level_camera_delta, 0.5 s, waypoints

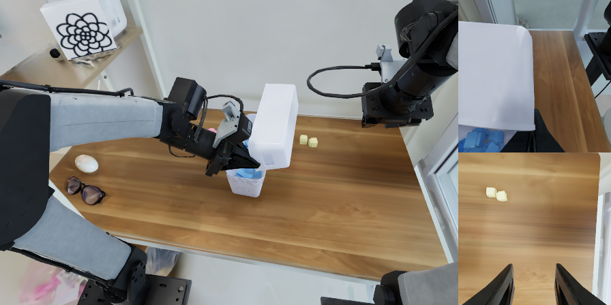R 271 354 399, 5 91 41, 99 0 -13, 40. L 23 407 352, 88 46 -12, -14 0 -99, 1. Camera 550, -5 73 69, 100 7 0

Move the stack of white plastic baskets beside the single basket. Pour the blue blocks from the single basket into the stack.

R500500500500500500499 L491504501491501480499
